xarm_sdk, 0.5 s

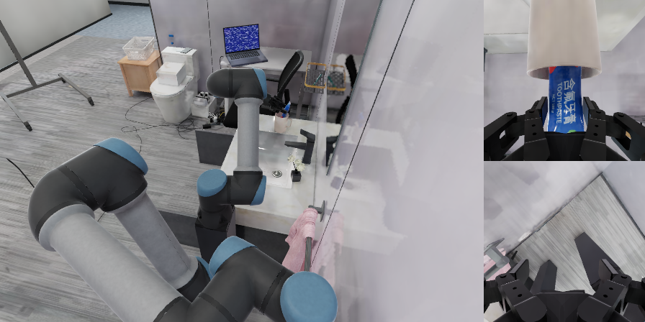R 324 -245 878, -1 0 -100, -64 -77 1, 85. L 205 990 678, 93 0 -38, 1 100 2, 43. Camera 269 -397 1557, -16 70 -69, 97 23 0
right.set_servo_cartesian([324.4, -245.3, 878.3, 179.3, 0.5, -39.7])
right.set_gripper_position(850)
left.set_servo_cartesian([204.8, 990.5, 678.1, 176.7, 67.8, 176.6])
left.set_gripper_position(432)

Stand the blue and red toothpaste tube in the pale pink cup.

right.set_servo_cartesian([324.4, -245.3, 878.2, 179.3, 0.5, -39.7])
left.set_servo_cartesian([206.7, 989.2, 677.1, 177.0, 67.6, 176.7])
left.set_gripper_position(831)
